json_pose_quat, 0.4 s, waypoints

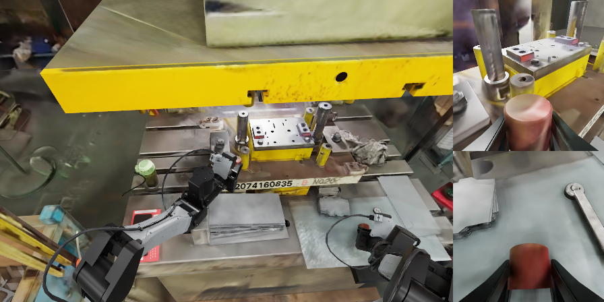R 287 -503 31, 75 -23 -62, -31 -95 -2, 37. L 467 -50 232, 78 -62 -12, -63 -78 -1, 36. Camera -47 9 870, 67 -4 -74, -7 -100 -1
{"right": {"position": [0.287, -0.503, 0.031], "rotation": [0.060, 0.887, -0.147, 0.433], "gripper": 0.037}, "left": {"position": [0.467, -0.050, 0.232], "rotation": [0.217, 0.703, -0.251, 0.629], "gripper": 0.036}}

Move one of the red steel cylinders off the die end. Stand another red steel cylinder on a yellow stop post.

{"right": {"position": [0.280, -0.502, 0.025], "rotation": [0.063, 0.891, -0.147, 0.424], "gripper": 0.000}, "left": {"position": [0.468, -0.048, 0.263], "rotation": [0.227, 0.677, -0.236, 0.659], "gripper": 0.000}}
